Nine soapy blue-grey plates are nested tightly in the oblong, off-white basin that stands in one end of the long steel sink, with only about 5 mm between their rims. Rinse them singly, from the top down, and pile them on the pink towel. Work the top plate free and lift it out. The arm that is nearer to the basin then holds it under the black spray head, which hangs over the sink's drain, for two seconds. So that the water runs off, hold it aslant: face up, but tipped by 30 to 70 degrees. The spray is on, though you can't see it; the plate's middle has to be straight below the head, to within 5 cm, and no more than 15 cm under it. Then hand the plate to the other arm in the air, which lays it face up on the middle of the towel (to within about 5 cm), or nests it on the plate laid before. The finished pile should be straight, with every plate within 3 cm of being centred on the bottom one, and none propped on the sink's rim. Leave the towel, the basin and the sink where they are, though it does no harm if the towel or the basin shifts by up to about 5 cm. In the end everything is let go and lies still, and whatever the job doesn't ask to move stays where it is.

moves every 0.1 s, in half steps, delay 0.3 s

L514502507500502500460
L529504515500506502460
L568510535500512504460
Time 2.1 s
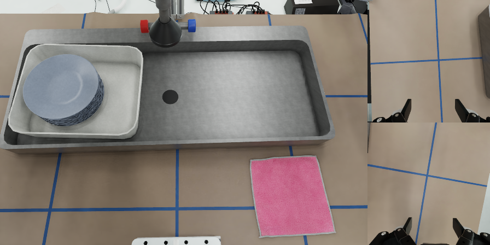C569 R698645328517599496597484515088 L287639330497600504600503496088

L605512556502520506490
L641516576502526508460
L668520589502532510460
L686524598502534510460
L697524602502536510460
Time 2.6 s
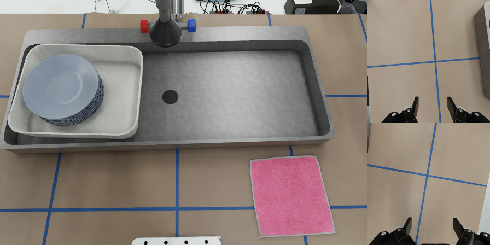C569 R698645328517599496597484515088 L295641334495600505599505490048

L703526605502536510462
L705526605502538510475
L707526605505538512489
L705528605503538512492
L705528605503536512500
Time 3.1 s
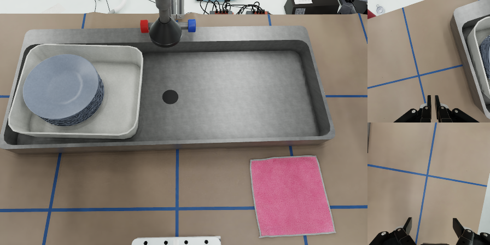C569 R698645328517599496597484515088 L323644349491599507596510472008

L705528605503536512500
L699532599502536510500
L692536594502536510500
L665554571502536510500
L640570552502538510500
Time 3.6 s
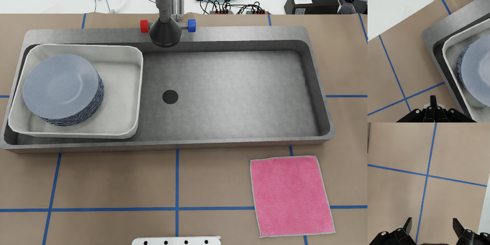C569 R698645328517599496597484515088 L354649365487599510588516455000

L603586524502536510500
L576598505502534510500
L550588494502526508500
L534576491502520506500
L520552491502514504500
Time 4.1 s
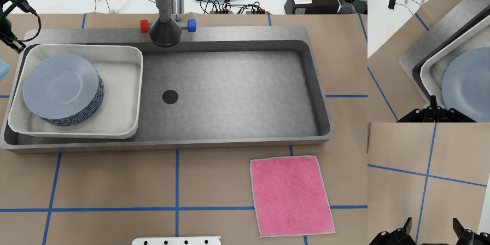C569 R698645328517599496597484515088 L375659373484598514577521439000

L510534494500508502500
L504518496
L502510498
L500506498
hold
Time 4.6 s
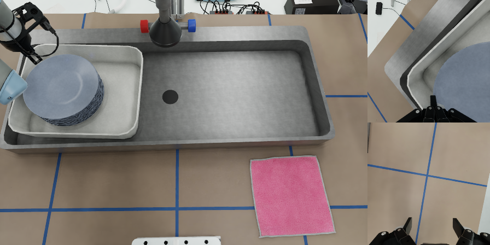C569 R698645328517599496597484515088 L379667372483597516571524433000

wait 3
L498502500
L500502502
L500504502
L500506504
L502506504
L502506504
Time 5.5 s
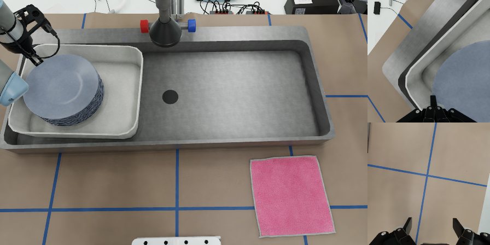C569 R698645328517599496597484515088 L379668372483597516570523433000

L504504506
L504504506
L504504506
L504504506
L504504506
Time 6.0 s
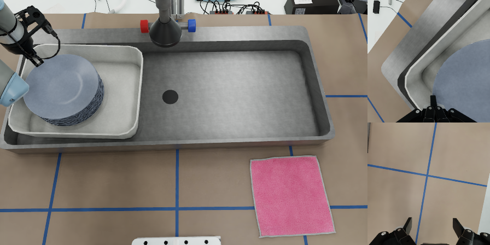C569 R698645328517599496597484515088 L379670372483597516570523433000

L504504506
L504504506
L504504504
L504504504
L504504502
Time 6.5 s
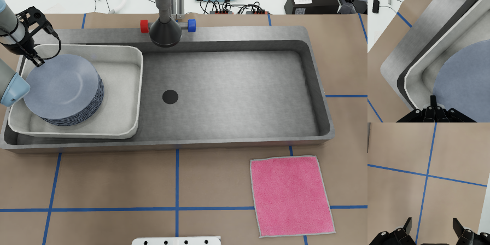C569 R698645328517599496597484515088 L379671373483597516570523433000

L504504502
L504504502
L504504502
L504504502
L504504502
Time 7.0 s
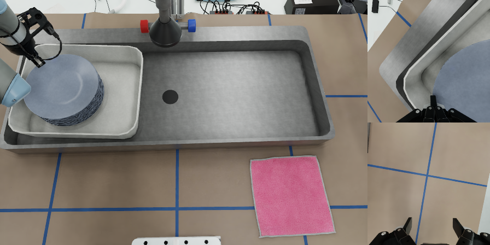C569 R698645328517599496597484515088 L379672373483597516570523433000

L500500500
L500500500
L500496500
L500496498
L500494498
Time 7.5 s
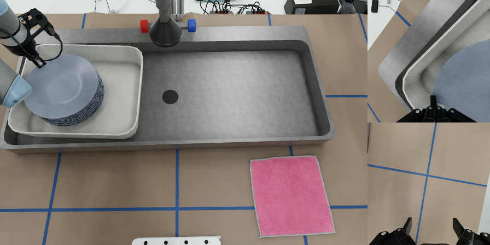C569 R698645328517599496597484515088 L379672373483597516570524433000

L500492498
L500492498
L500494500
L500494500
L500494502
L500494502
L494492508
L491488514
L483490523
L479494531
L483504527
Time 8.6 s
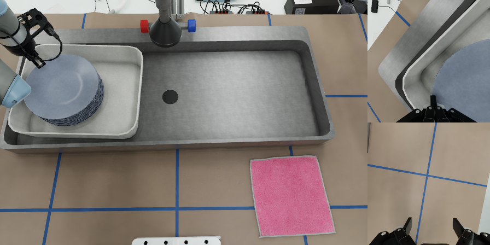C569 R698645328517599496597484515087 L379672372483597516570524433000

L487516523
L498516510
L508512500
L520508489
L527506481
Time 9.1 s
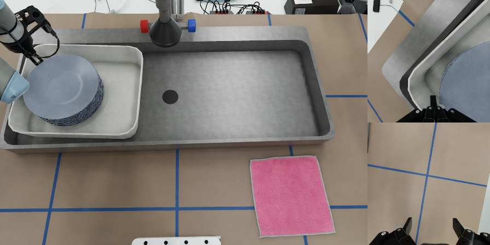C569 R698645328517599496597484515087 L376673376483597516570524433000

L533506475
L535506468
L535508468
L535508468
L529504473
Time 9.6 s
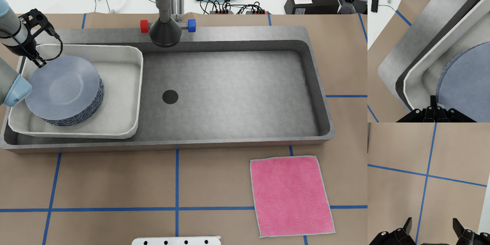C569 R698645328517599496597484515087 L379674373483597516570524433000

L523498479
L523480477502500502500
L525462477
L546444456506500508500
L567428439511498514500
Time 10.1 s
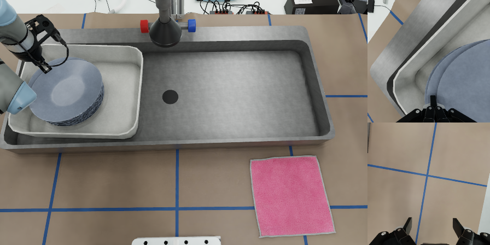C569 R698645328517599496597484515087 L383675369483597516570524433000

L595432420521494527500
L616442407530488539500
L634456398538484550500
L646466396545480558500
L654470393549480562500
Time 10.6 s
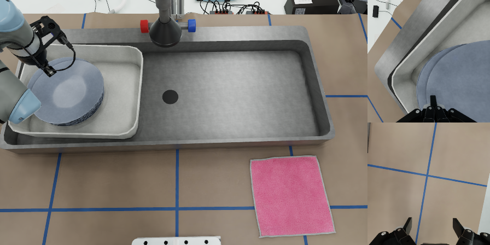C569 R698645328517599496597484515087 L393667361475594522569533436000

L658472393553478566500
L661474391553478568500
L663474391553480568500
L646476404547482560500
L628478416540486552500
